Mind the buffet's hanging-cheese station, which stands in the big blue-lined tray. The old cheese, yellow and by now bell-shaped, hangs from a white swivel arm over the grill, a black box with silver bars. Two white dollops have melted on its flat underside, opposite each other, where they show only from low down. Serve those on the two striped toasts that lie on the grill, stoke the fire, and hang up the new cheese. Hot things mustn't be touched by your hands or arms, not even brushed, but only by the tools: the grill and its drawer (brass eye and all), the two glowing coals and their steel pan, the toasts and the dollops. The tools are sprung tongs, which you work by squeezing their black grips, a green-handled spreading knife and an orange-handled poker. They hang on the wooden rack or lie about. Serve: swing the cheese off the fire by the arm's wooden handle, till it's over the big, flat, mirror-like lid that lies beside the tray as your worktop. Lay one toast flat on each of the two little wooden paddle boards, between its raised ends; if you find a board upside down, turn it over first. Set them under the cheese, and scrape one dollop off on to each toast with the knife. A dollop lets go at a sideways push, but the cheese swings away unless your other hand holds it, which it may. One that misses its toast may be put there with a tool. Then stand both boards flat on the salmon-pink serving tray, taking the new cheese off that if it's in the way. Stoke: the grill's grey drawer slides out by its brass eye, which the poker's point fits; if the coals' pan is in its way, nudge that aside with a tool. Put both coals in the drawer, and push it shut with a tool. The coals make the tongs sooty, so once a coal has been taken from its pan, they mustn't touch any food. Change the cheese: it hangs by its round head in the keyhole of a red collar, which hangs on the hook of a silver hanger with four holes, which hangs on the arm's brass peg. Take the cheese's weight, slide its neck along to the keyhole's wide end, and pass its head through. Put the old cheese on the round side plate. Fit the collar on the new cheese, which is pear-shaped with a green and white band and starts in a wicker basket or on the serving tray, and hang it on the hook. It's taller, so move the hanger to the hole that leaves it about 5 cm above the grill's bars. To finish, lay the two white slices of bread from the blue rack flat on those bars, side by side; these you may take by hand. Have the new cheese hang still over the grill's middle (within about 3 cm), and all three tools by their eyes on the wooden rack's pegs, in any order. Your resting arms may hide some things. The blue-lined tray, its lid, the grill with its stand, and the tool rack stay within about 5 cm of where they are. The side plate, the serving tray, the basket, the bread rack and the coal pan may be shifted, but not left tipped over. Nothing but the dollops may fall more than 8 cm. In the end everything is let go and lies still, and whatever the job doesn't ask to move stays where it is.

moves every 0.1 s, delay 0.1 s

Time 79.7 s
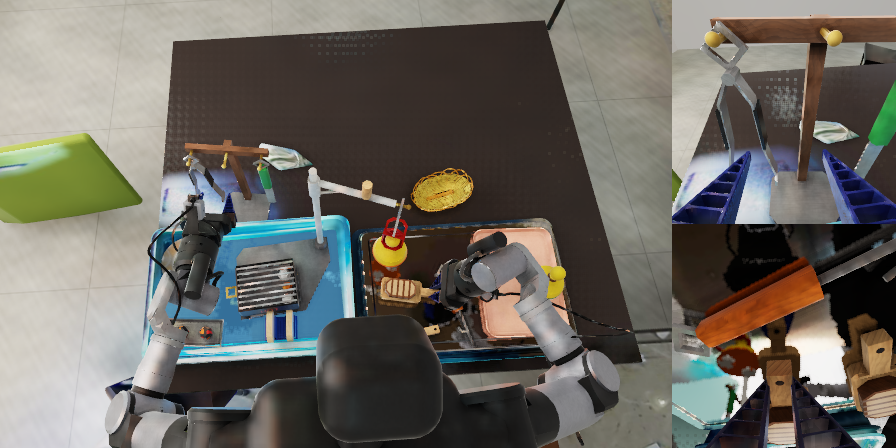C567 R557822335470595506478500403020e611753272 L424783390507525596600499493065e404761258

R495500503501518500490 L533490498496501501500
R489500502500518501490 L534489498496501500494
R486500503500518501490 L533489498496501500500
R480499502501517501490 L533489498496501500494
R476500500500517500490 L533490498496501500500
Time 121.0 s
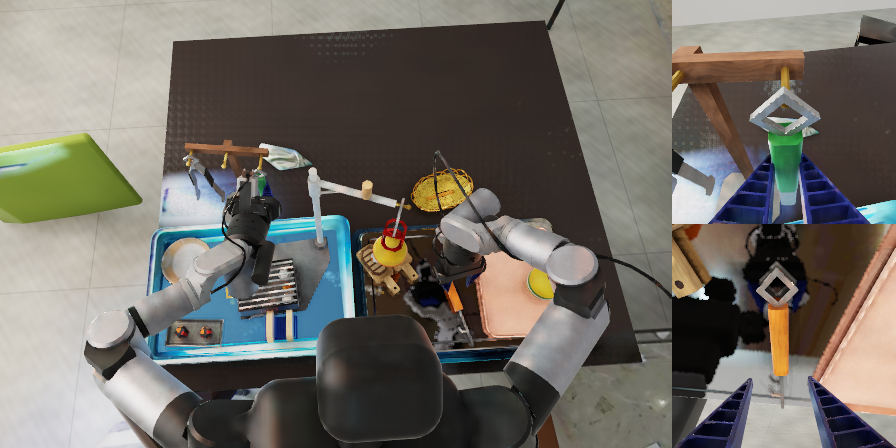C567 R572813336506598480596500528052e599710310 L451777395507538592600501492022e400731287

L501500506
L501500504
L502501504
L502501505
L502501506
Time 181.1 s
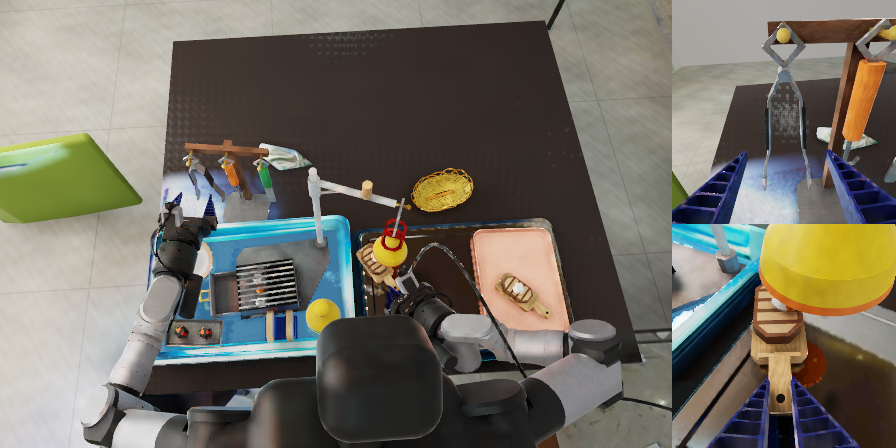C567 R531823342453559566581500558020e616740282 L408785390508515599600500492073e396752258

hold
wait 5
R507498491
R514496481
R519496473
R519494472
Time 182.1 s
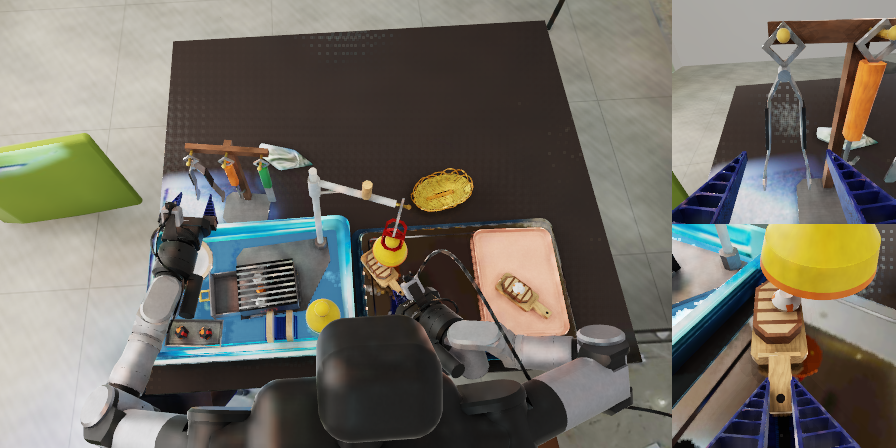C567 R536821336453559566581500558020e619736277 L408785390508515599600500492073e396752258

R524493477
R528492483
R532492494
R532493500
R534493505
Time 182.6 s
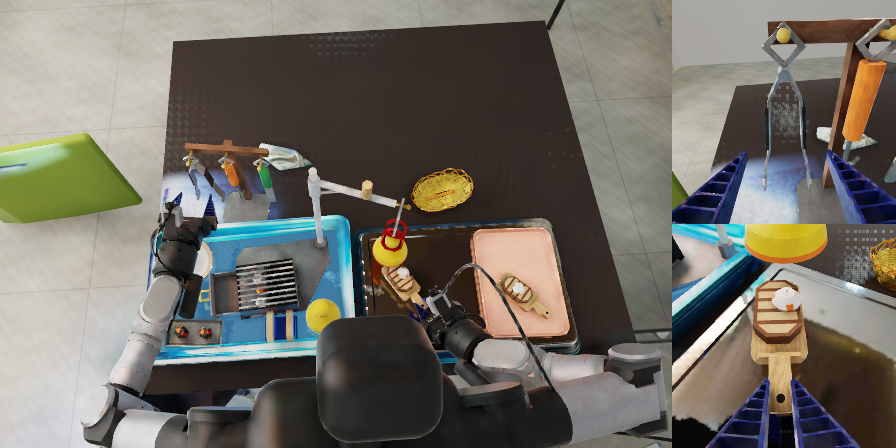C567 R551817330453559566581501558020e626725268 L408785390508515599600500492073e396752258

R535494505e507478485
R535493506e506480485
R535493505
R535493505500501499490
R536494505
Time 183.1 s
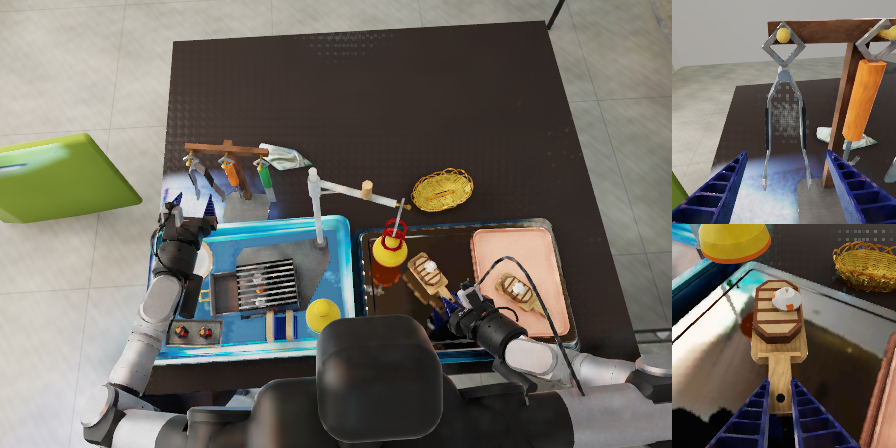C567 R568813332453559566582501558020e629713262 L408785390508515599600500492073e396752258

R536494506
R537494506
R537494505500501499490
R536493506
R536495505
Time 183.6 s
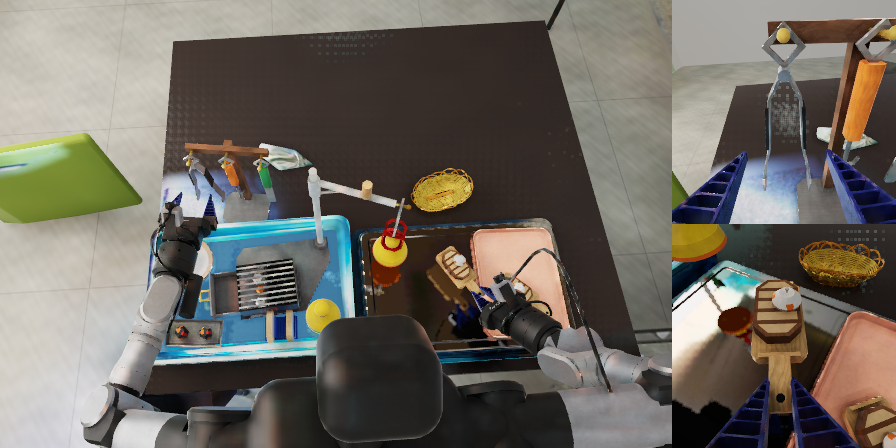C567 R585809335453559566582502557020e629705262 L408785390508515599600500492073e396752258

R536494507
R537496507501501498490
R537497508
R537500507
R537500508500501499490
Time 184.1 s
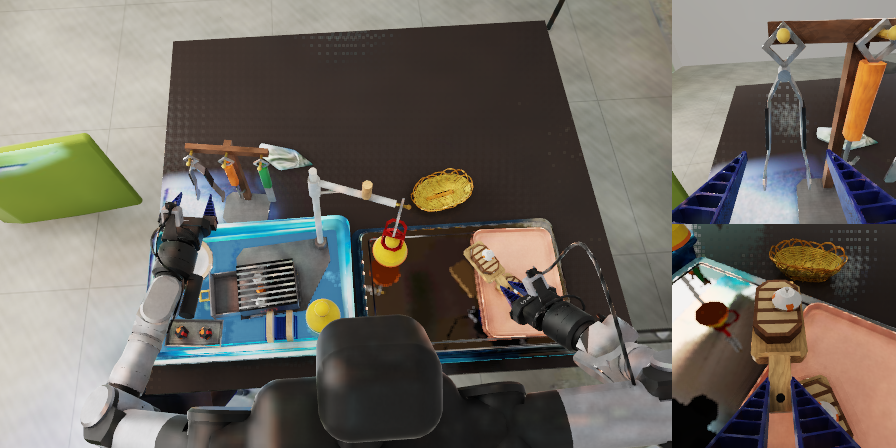C567 R603807338454559567583500556020e628703263 L408785390508515599600500492073e396752258

R536503508
R536504509501502500490
R536505509
R535506508
R536507509
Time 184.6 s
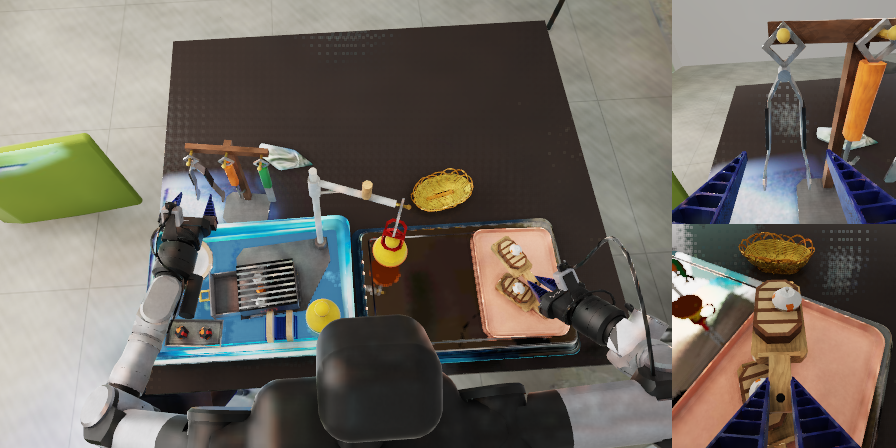C567 R621809342455559568584501555020e628710264 L408785390508515599600500492073e396752258

R536507509500502499490
R528514508
R519519505
R510517502
R507514502
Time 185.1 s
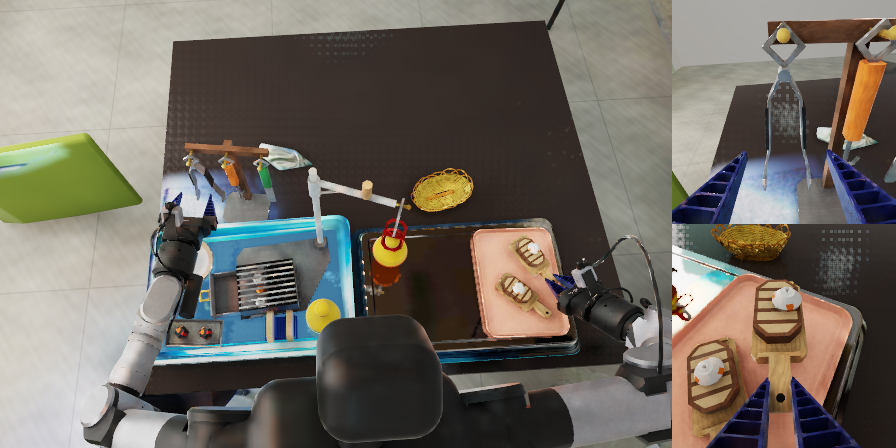C567 R632816344457559568584500554020e627723267 L408785390508515599600500492073e396752258

R503513502
R500513500
R501510501
R500508500
R500506501
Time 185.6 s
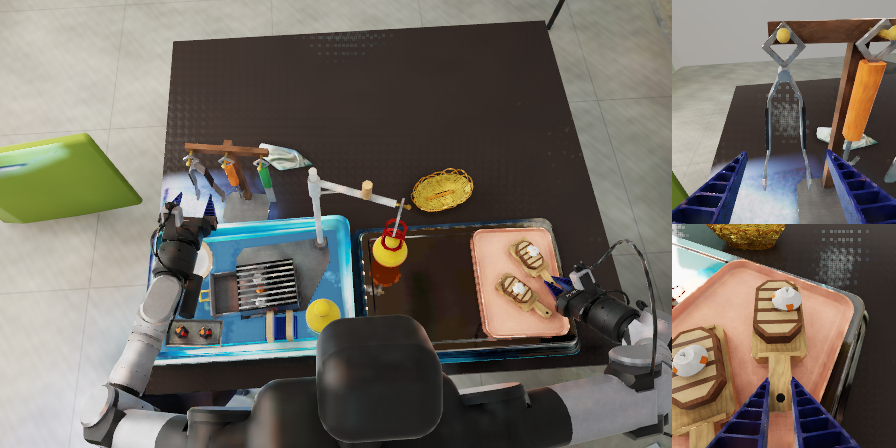C567 R633822344457559568585500553020e625730269 L408785390508515599600500492073e396752258

R500507500
R500507500
R501507500
R501504501e497504507
Re498500506
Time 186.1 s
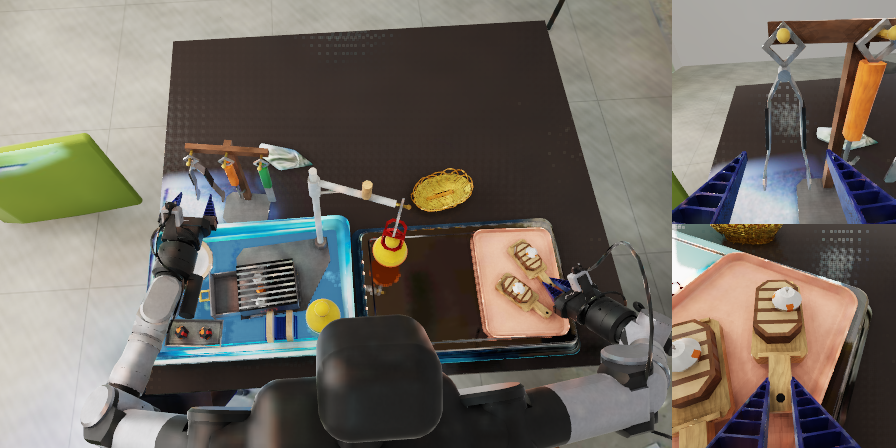C567 R633825345457558569585500553020e623733270 L408785390508515599600500492073e396752258

hold
hold
hold
L501504511
L502507522
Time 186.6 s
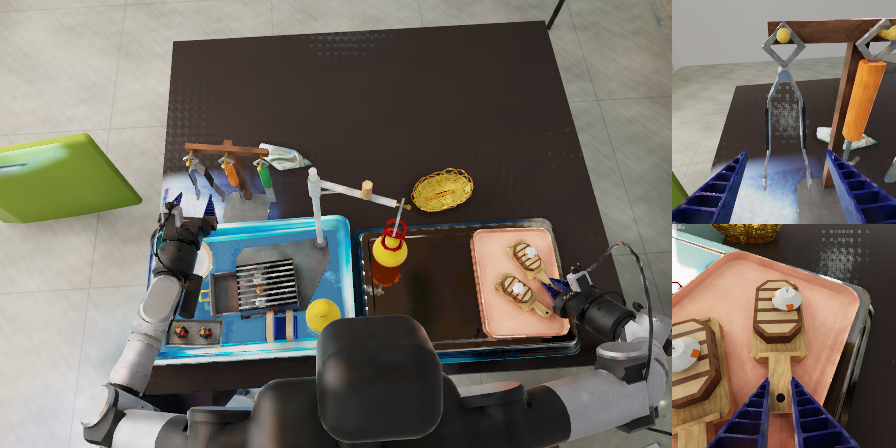C567 R633825344457559568584500553020e623733271 L408786391508515599600500492073e398753260

L503506528
L502506528
L501504525
L500503521
L499501512501499500494
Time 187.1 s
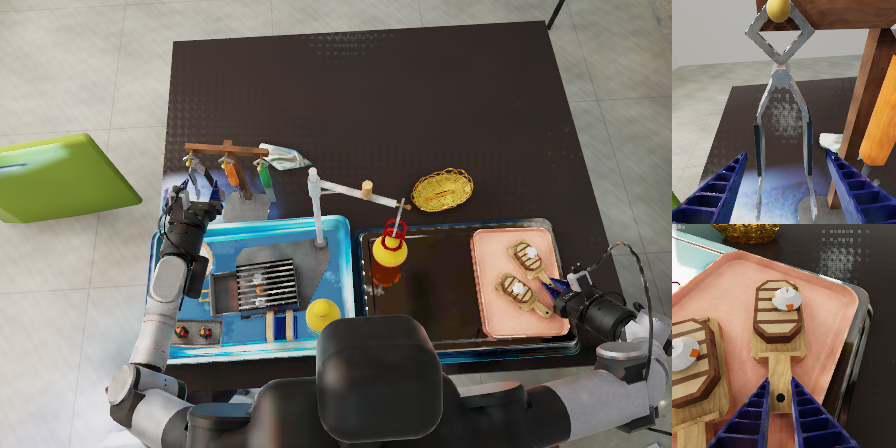C567 R633825345457559568585500553020e623733271 L410789404509515598600500491073e405757269

L499500504501499500494
L499500500500500500489
L500500500500500500489
L500500500500500500489
L500500500500500500489
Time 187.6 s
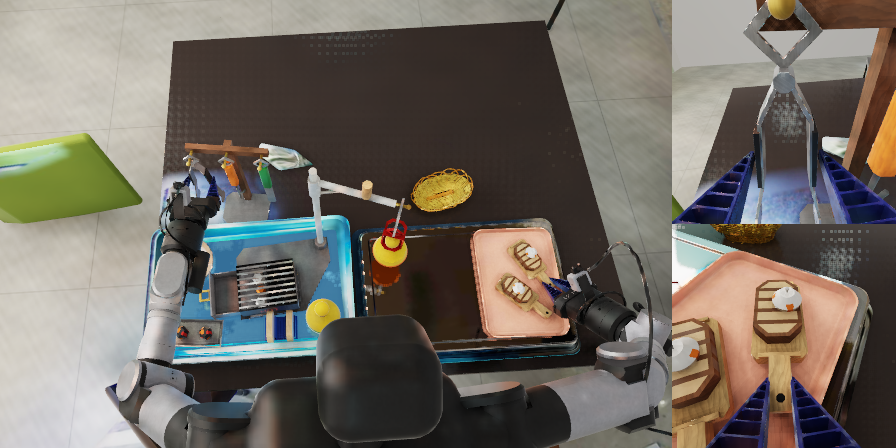C567 R633825345457559568585500553020e623733271 L410789405508514599600500492056e408759271

L500500500500500500489
L500500500500500500489
L500500500500500500492
L500500500500500500495
hold
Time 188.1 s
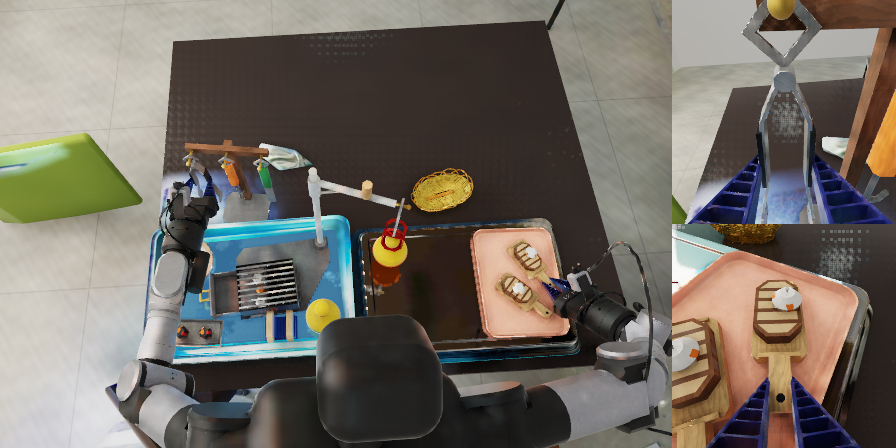C567 R633825345457559568585500553020e623733271 L410789405508514599600500492041e407758271

hold
hold
L500495498
L500490497
L500492491
L501497486
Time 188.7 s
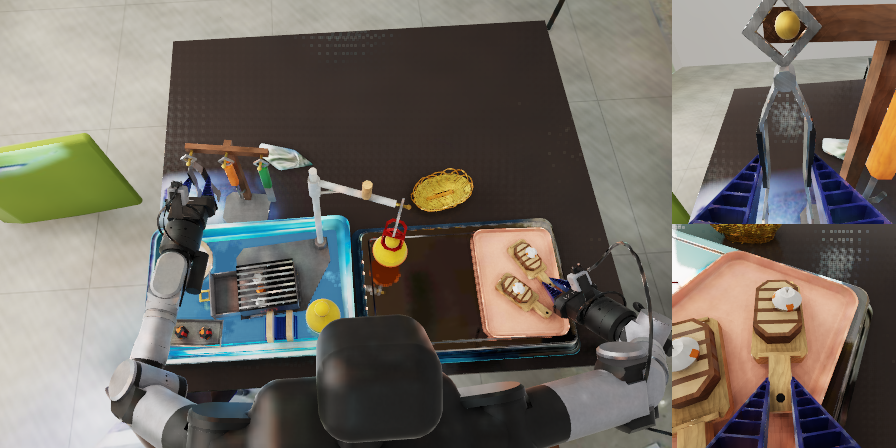C567 R633825345457559568585500553020e623733271 L409786403508514599600500492041e404756270

L500501486
L500500492
L500499494
L499498493
L499499493
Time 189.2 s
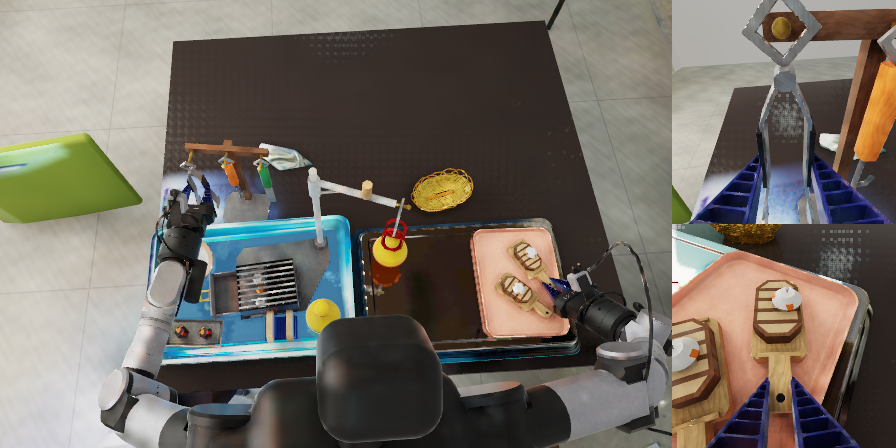C567 R633825345457559568585500553020e623733271 L409786398508514599600500492041e401755265

L500499494
L499498494
L499499494
L499500495
L499498498
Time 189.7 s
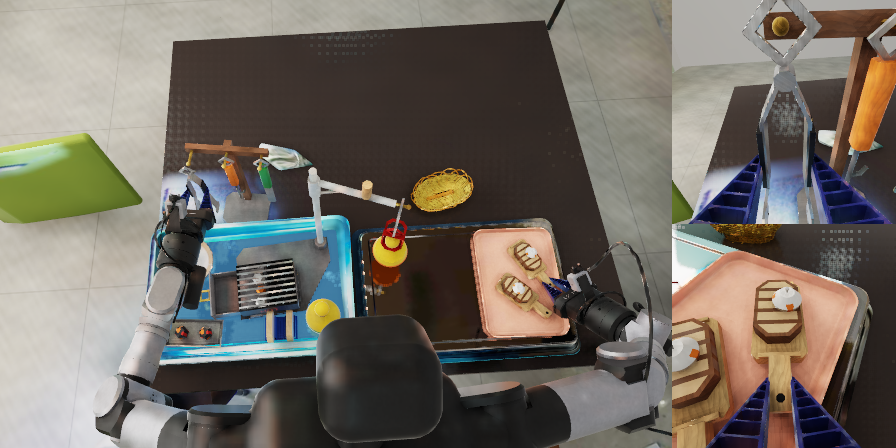C567 R633825345457559568585500553020e623733271 L409787395508515599600500492041e399755262

hold
hold
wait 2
R500500500500500500517 L496500489
R500500500500500500517 L492501478
R501489498500500500514 L489502470
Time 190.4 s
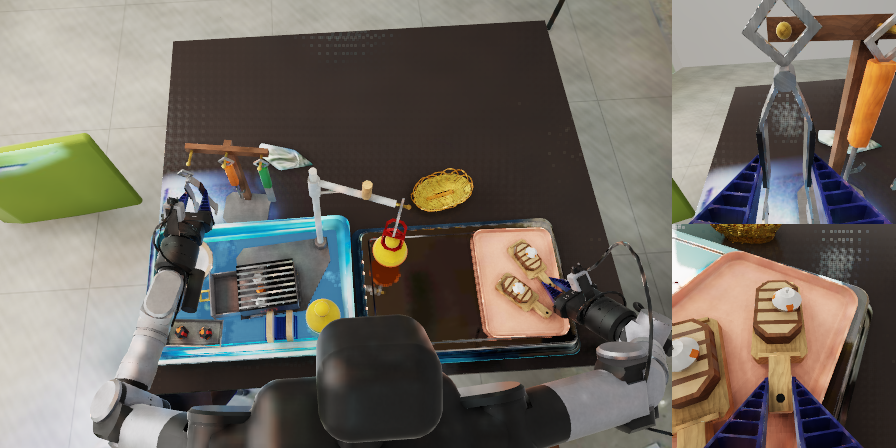C567 R633825345457559568585500553034e624731270 L407786391508514599600500492041e398755257

R502478495 L489500468500499500500
R504472493 L488501467
R501472492 L489501468
R502473492 L489501468
R502475492 L489501467500499500500
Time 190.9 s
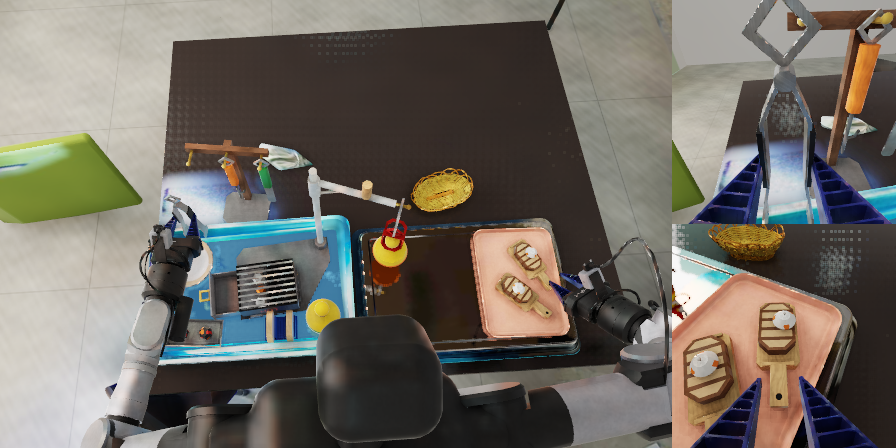C567 R635811342457559569585500553036e627719268 L402787374507514599600500493041e398756241

R500487495 L488501467
R499498498 L489501468
R499503499 L488501467500498500500
R500502499 L489501467
R499502498 L492501466
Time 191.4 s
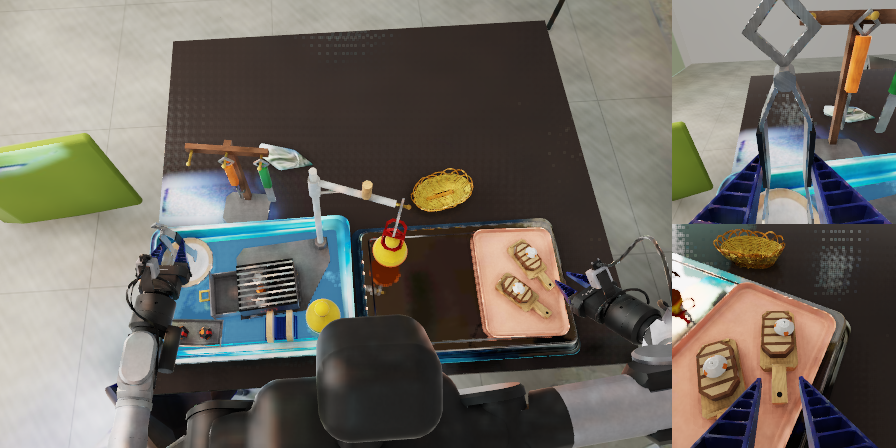C567 R635807341457559569585500553036e628713266 L396787357505515599600500495041e403758224

R499502498 L492502466500498501500
R499502499 L493502466
R499502499 L495502466501498500500
L496502466501497500500
Re499498505 L497503465500497499500
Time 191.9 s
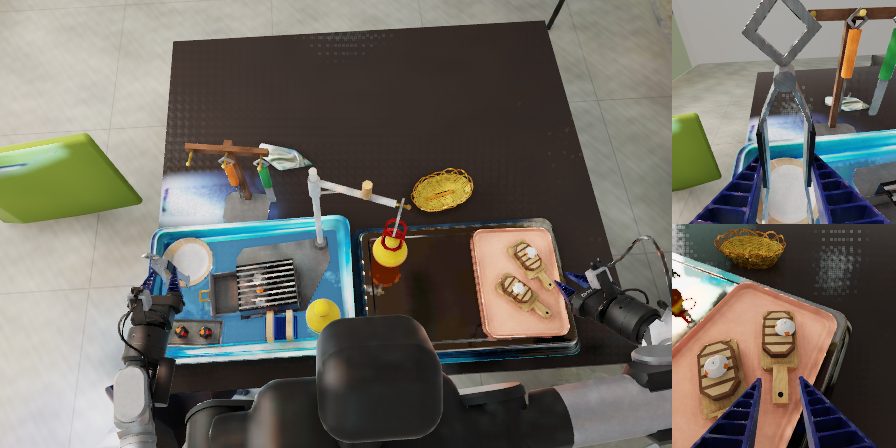C567 R635807341457559568585500553036e628713267 L394789340502514599600500498041e414759210

Re499498505 L499503466500497500500
R499501498 L499503466
R500501498 L501503466500497500500
L500503466500496500500
L501502479
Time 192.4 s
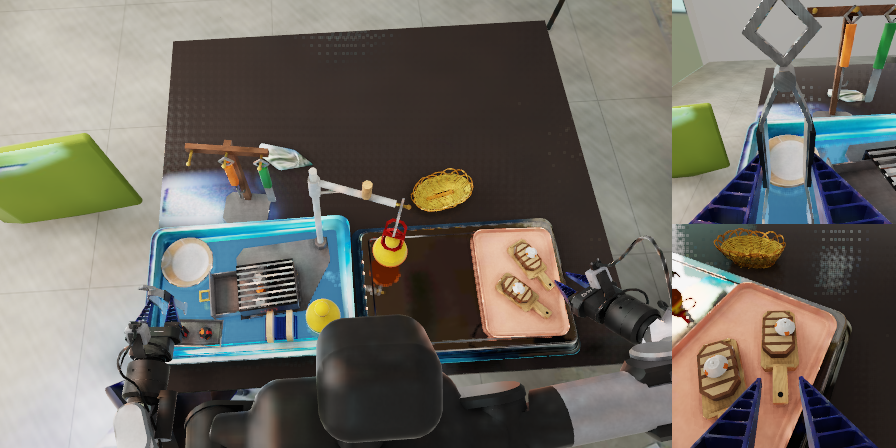C567 R635807341457559569585500553036e628713268 L394790322497514599600500503041e428759199

R499502499 L500502483
R499502499 L502501481501499500500
L500503480
L500501487500498500500e504492491
L500501489e501491491
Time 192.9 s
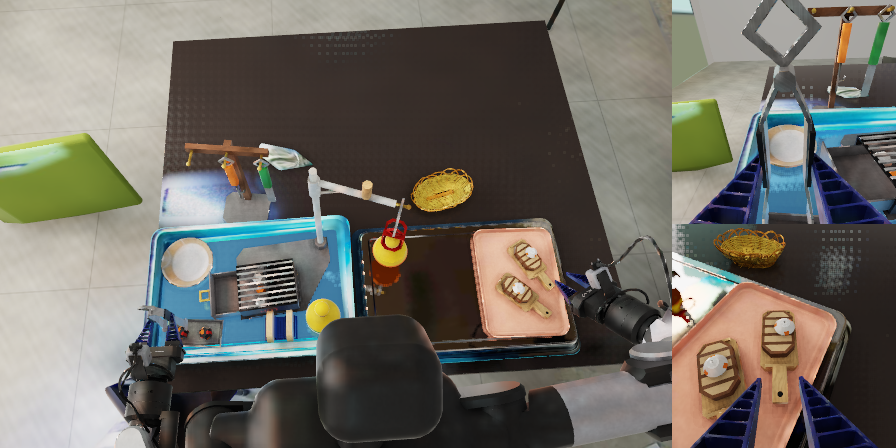C567 R635807341457559568585500553036e628713268 L394791314494513599600500506041e436758195

L502503489
L501502490
L499502492
L500501493500499500500
L500501493
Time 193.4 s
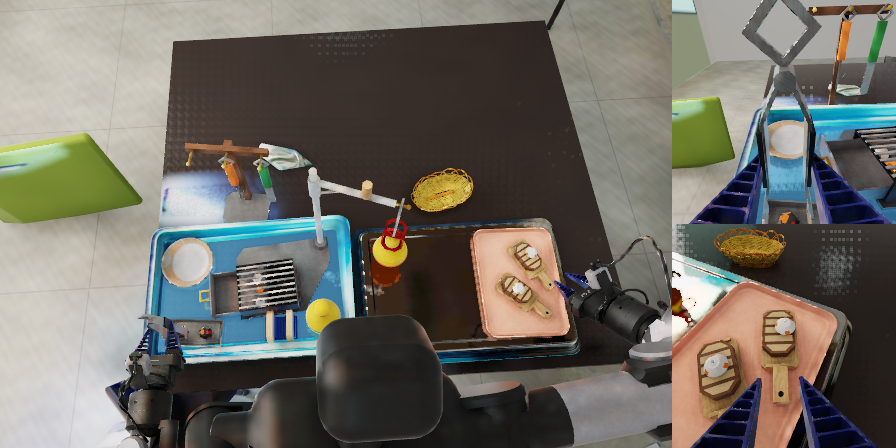C567 R635807341457559568585500553036e628713268 L395792310494513599600500506041e437755192

L500501493e499493495
L500501494e498492494
L501503496
L500501498
hold
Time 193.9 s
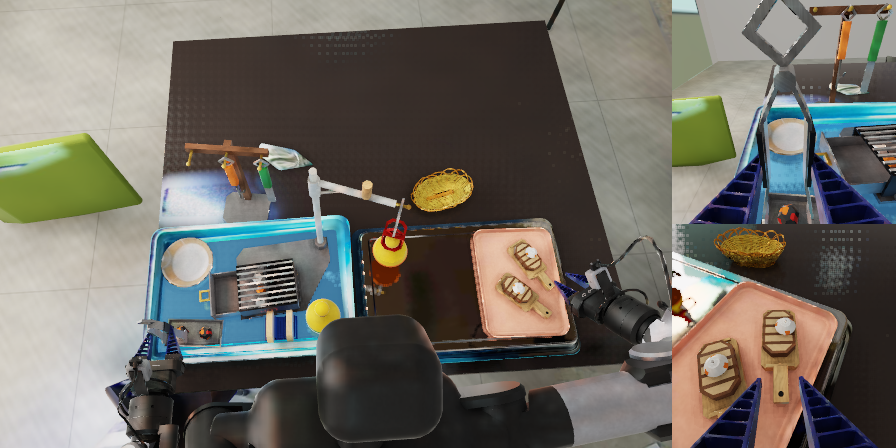C567 R635807341457559568585500553036e628713268 L395792308493513599600500507041e437754191

hold
L499507505500499500500
L499514511
L500517515
L499518515
L500516510e493508510
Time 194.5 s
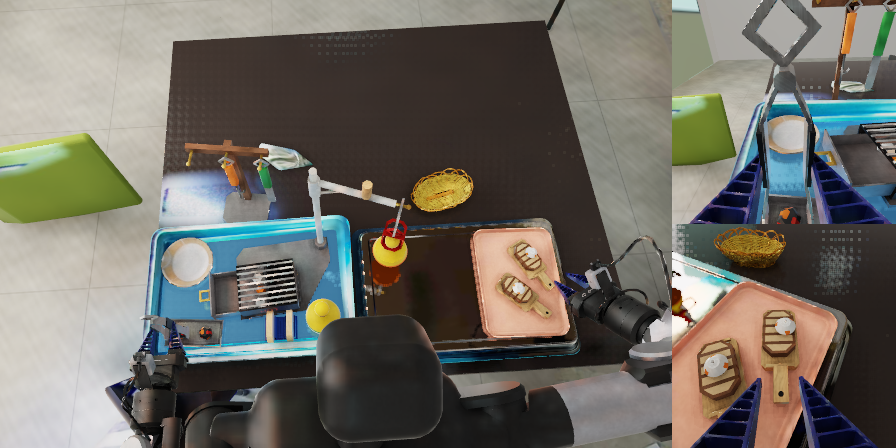C567 R635807341457559568585500553036e628713268 L394798313493513599600500507041e436758194

L501515506e495505507
L500514502
L500512501
L500507501500500499494
L500502501500500499494
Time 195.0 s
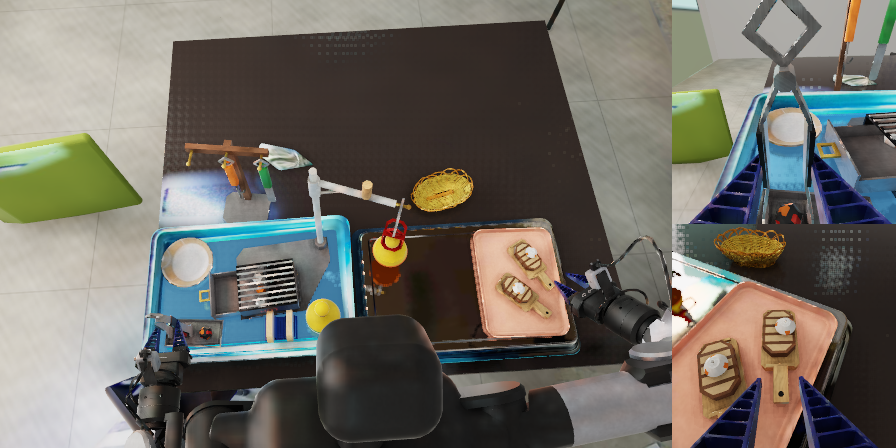C567 R635807341457559568585500553036e628713268 L394804314493513599600500508039e435761198

L501500501500500500489
L501500501500500500489
L501500501500500500489
L500500501500500500494
L500500501501500500494
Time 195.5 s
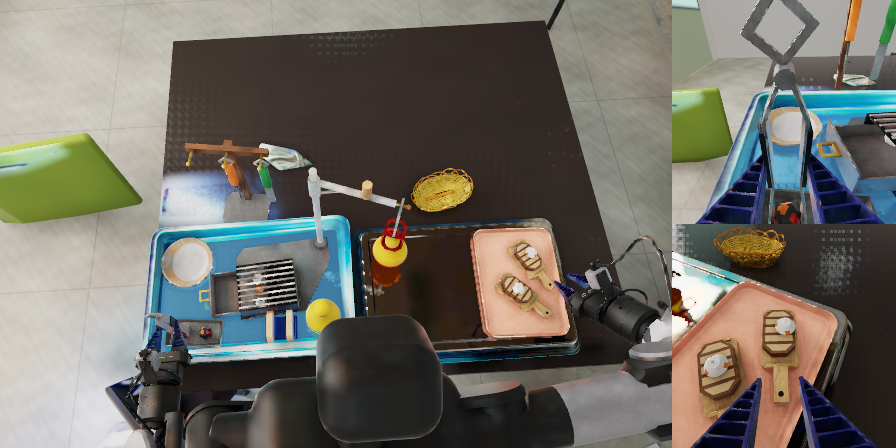C567 R635807341457559568585500553036e628713268 L394804314492514599600500508034e435760197

L500490500501500500494
L500480500500500500504
L501472500
L502470500
L502472500
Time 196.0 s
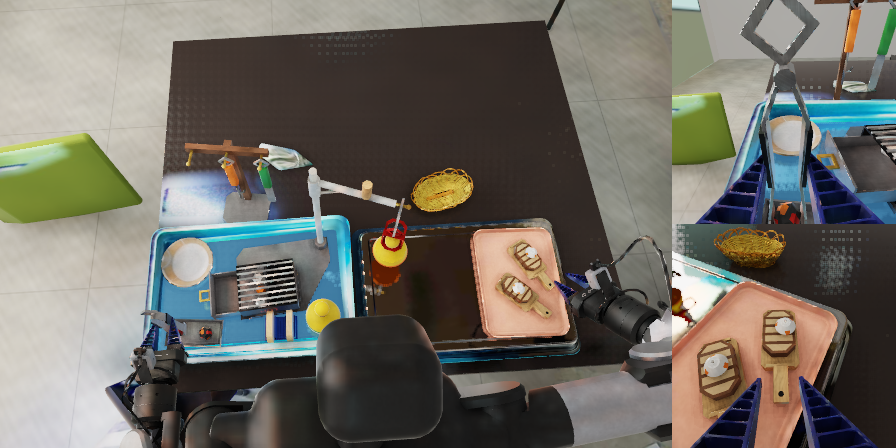C567 R635807341457559568585500553036e628713268 L394794314492513599600499508034e433756194

L501474500e488481490
L500485500e491488494
L502497500
hold
hold
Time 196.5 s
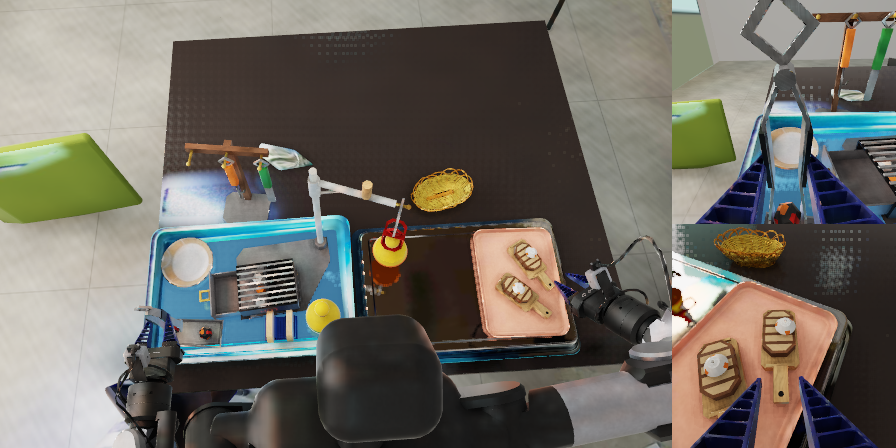C567 R635807341457559568585500553036e628713268 L395788314493513599600500507034e429751191

hold
L506498509
L513495518
L521492525
L522493527
L524494527
L525495526
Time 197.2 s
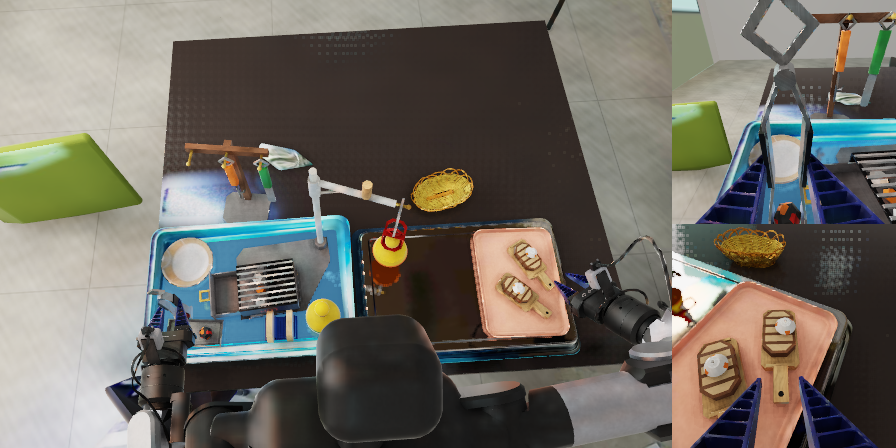C567 R635807341457559568585500553036e628713268 L403786325492514599600500508034e425753195

L526497525
L526497525
L526497525
L526496525
L525499524
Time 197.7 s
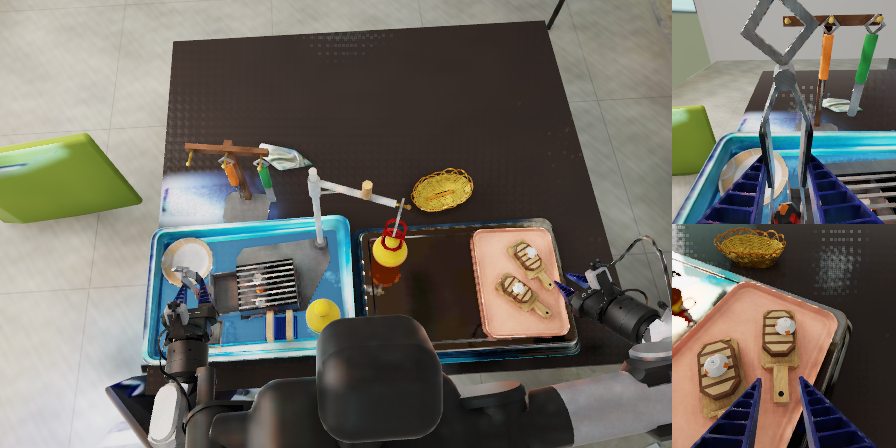C567 R635807341457559568585500553036e628713268 L415786337492514599600500508034e422759203

L525502524
L516514516
L508521508
L502521503
L501515502
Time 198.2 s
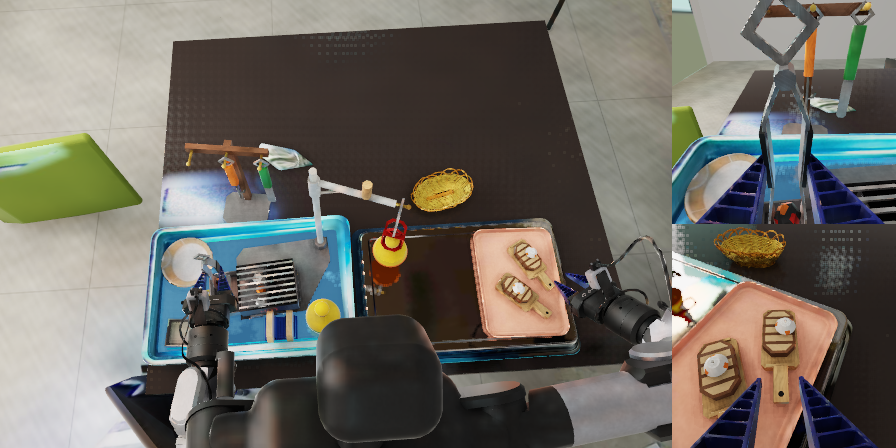C567 R635807341457559568585500553036e628713268 L422793344493514599600499507034e425766209

L499513501
L499512501
L499509501
L500506501
L500504501
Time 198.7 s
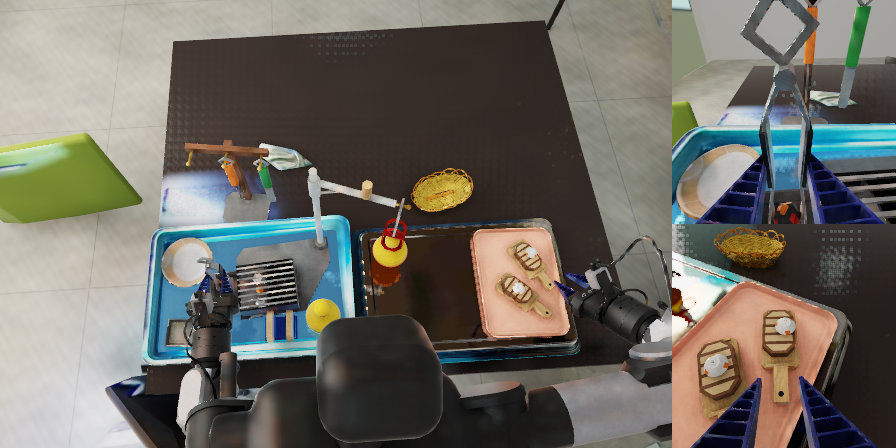C567 R635807341457559568585500553036e628713268 L422798344493514599600499508035e431769210

L500504501
L499504501
L499505501
L500504502
L500502501500500500514
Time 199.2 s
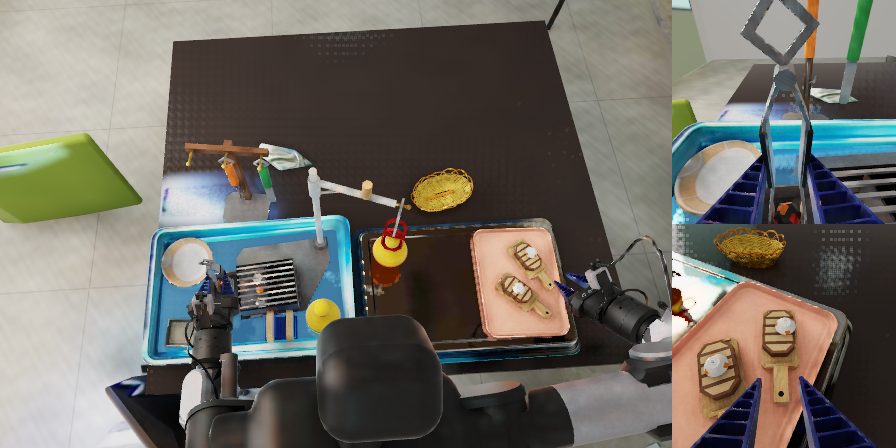C567 R635807341457559568585500553036e628713268 L422801344493514599600499508035e434770211

L500500501501500500507
hold
hold
hold
hold
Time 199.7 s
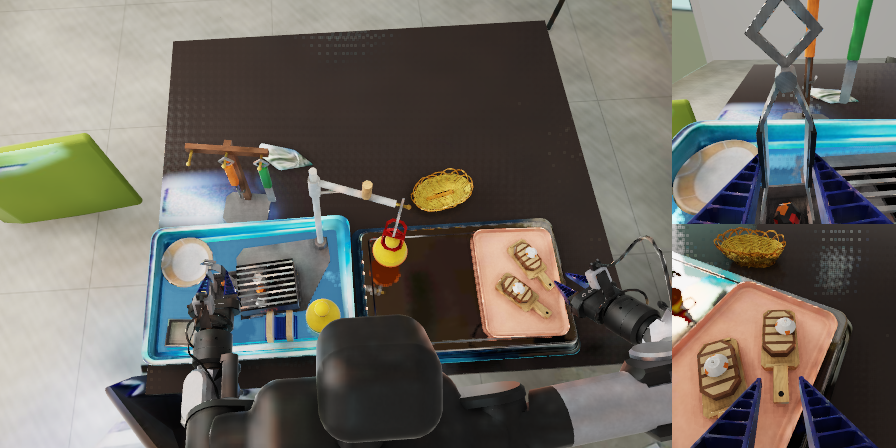C567 R635807341457559568585500553036e628713268 L422801344493513599600499508043e433769211

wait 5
L500488500
L500477500
L502469500
L502468499
L501469494
L499472488
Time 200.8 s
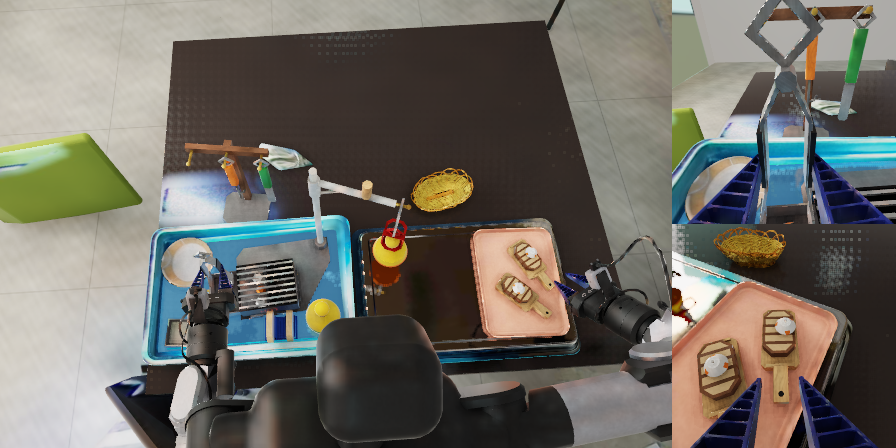C567 R635807341457559568585500553036e628713268 L421787344492512599600500508043e423763208

L495480479
L492487472
L490493468
L490495468
L490500469
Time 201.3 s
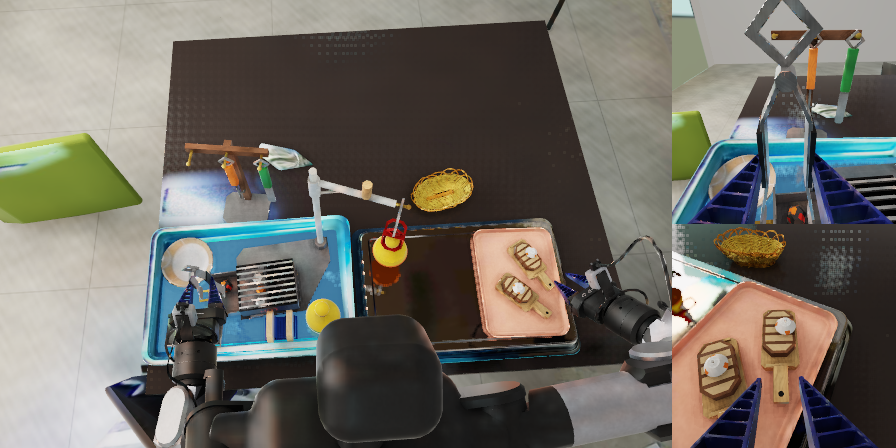C567 R635807341457559568585500553036e628713268 L418780331493512599600499507043e425754197

L489505469
L489512470
L489517471
L493512482
L494511486
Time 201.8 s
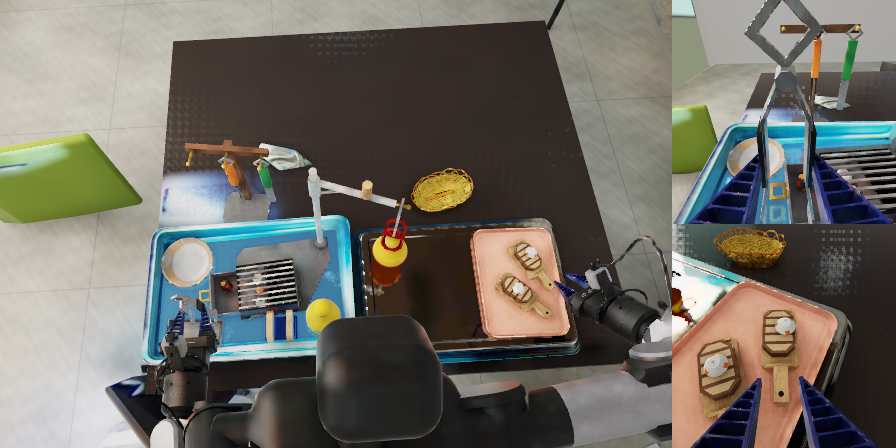C567 R635807341457559568585500553036e628713268 L414784317493512599600499508043e438750188

L495511485
L493513484
L495509489
L497507491
L497507492e499496497
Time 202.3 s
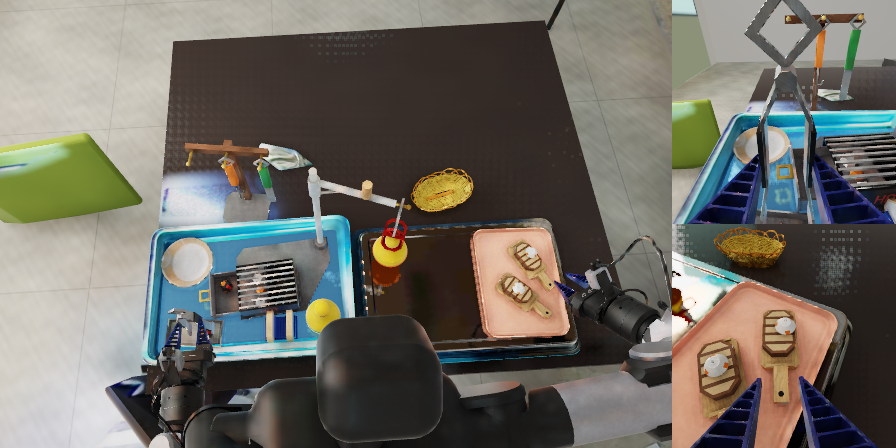C567 R635807341457559568585500553036e628713268 L412788312493512599600500507043e443750187

L497506492e497495497
L499506493
L499505494
L498505494
L498505494
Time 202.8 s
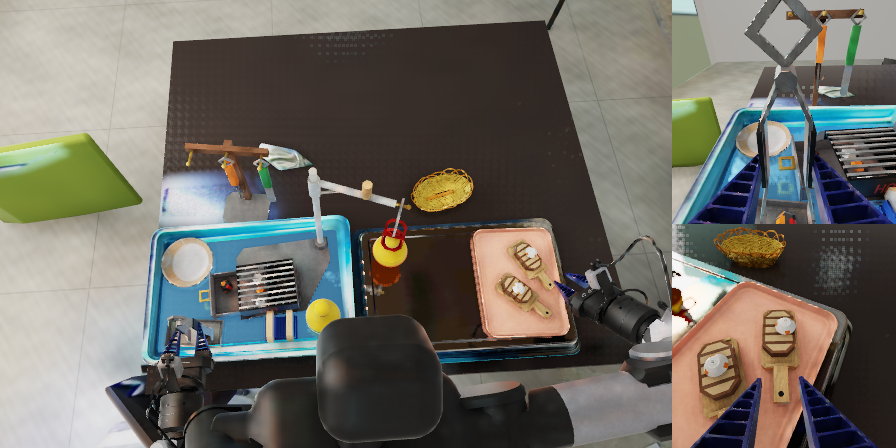C567 R635807341457559568585500553036e628713268 L411791309493512599600500507043e444749186

L498504495
L498502497e496496498
L499501498e495496498
L501502499
hold
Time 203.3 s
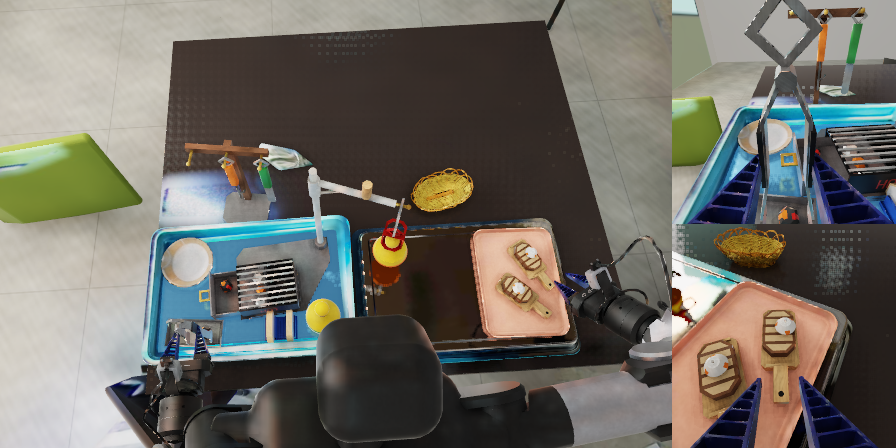C567 R635807341457559568585500553036e628713268 L411791308493512599600500507043e443750187

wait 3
L499508503
L499514508
L500517512
L500518512
L500516508
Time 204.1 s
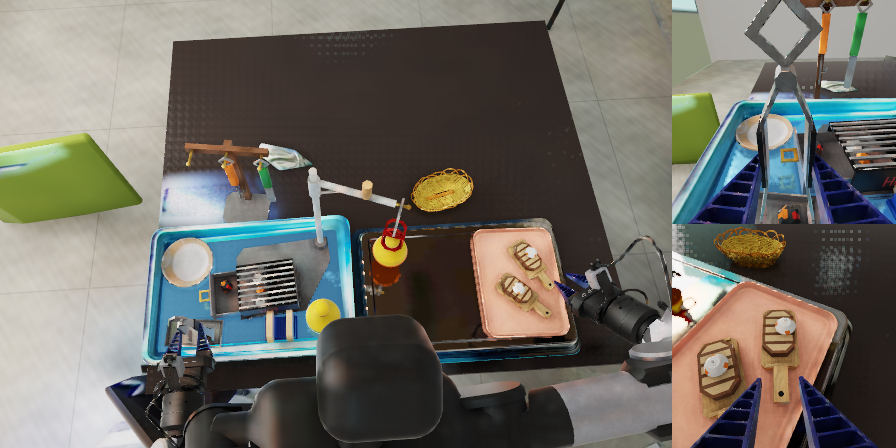C567 R635807341457559568585500553036e628713268 L410798311492513599600500508043e442753190

L500513504
L500512502e495505505
L500512501e494504504
L501507501501501499494
L501501501501500499494
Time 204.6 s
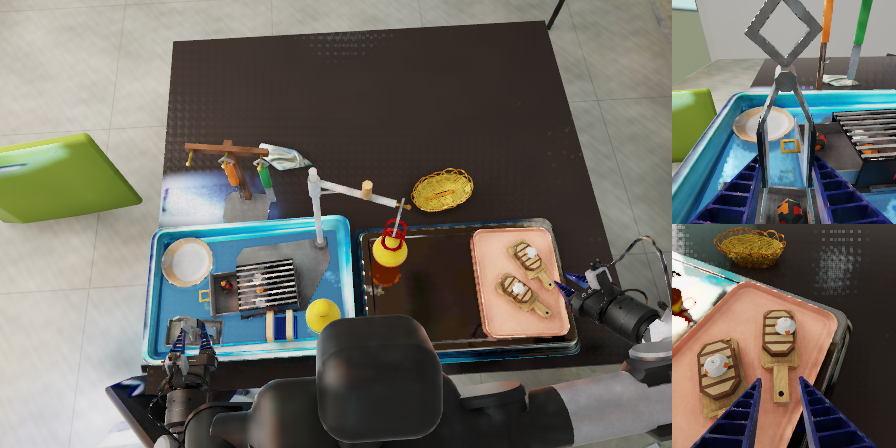C567 R635807341457559568585500553036e628713268 L410804312493512599600499507041e441757192

L500500501500500500489
L500500500500500500489
L500500500500500500489
L500500500500500500489
L500500500500500500494
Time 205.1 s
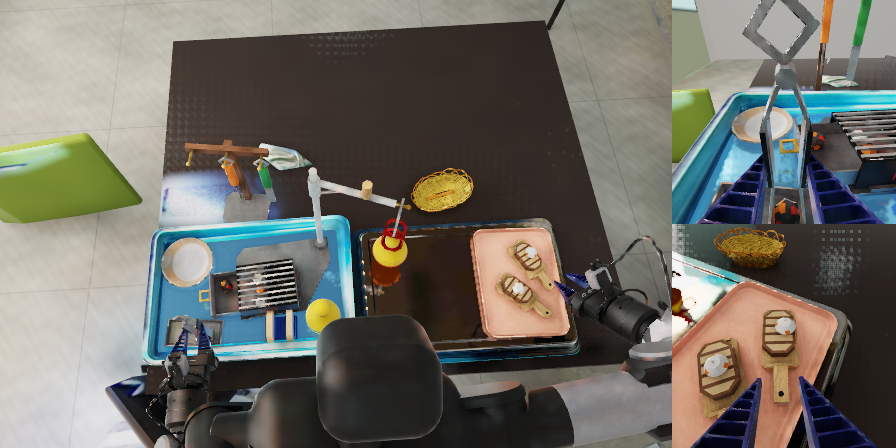C567 R635807341457559568585500553036e628713268 L410804312493512599600499507034e441757192

L500500500500500500494
L500489500500500500494
L500479500500500500504
L501472501
L501470501
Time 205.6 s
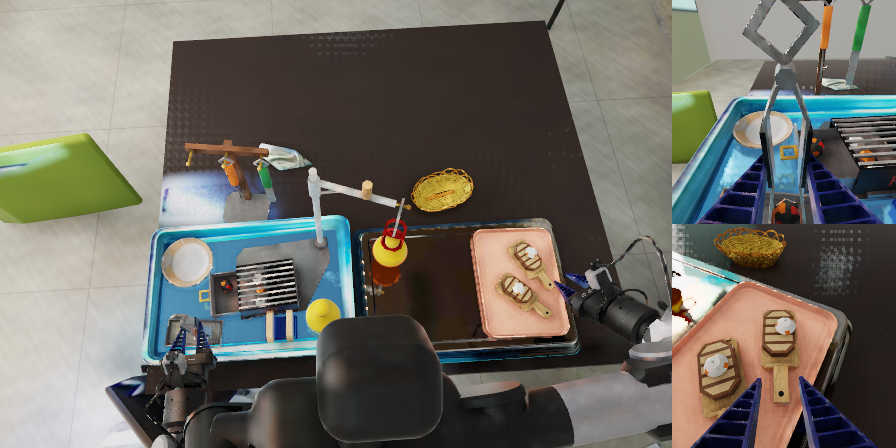C567 R635807341457559568585500553036e628713268 L410798312493513599600499508034e440754190

L501471500
L501473500
L500485500
L500494500
hold
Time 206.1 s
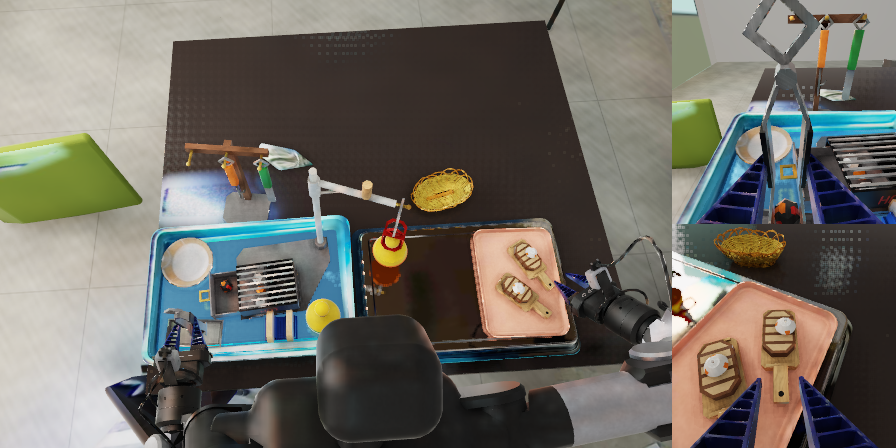C567 R635807341457559568585500553036e628713268 L410788312493512599600499507034e436748187

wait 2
L504492507500502500500
L509485514500505500500
L514480519501507500500
L515479520501507500500
L516484523501508500500
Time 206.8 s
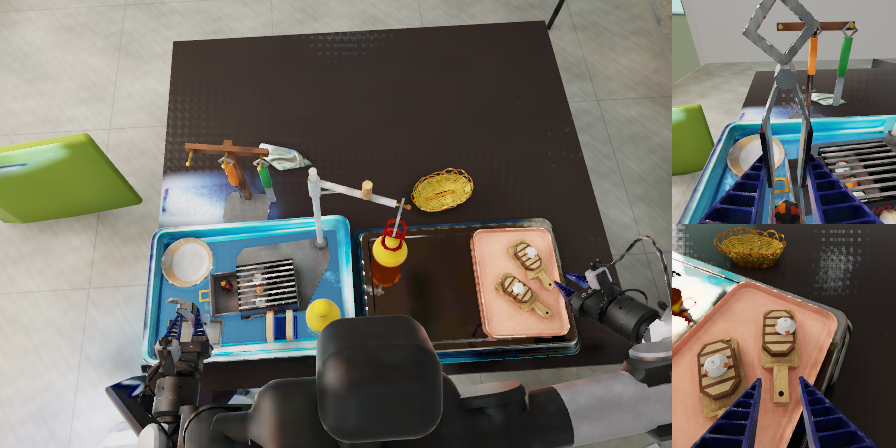C567 R635807341457559568585500553036e628713268 L414781319500513599600499500034e427746189

L518490526500509500500
L518502526500509500500
L517510524501509500500
L513519520500507500500
L512523518500506500500
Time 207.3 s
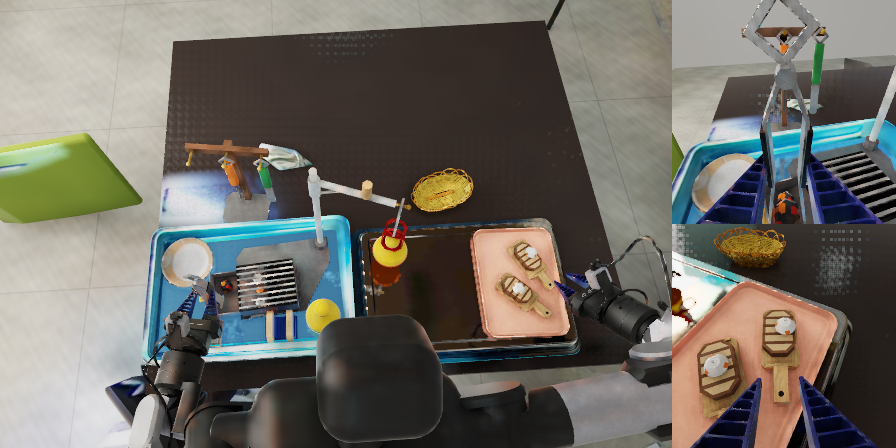C567 R635807341457559568585500553036e628713268 L422783331515513598599499485034e416749198

L507526510500504500500
L503524504
L501520502
L501515502
L501513501
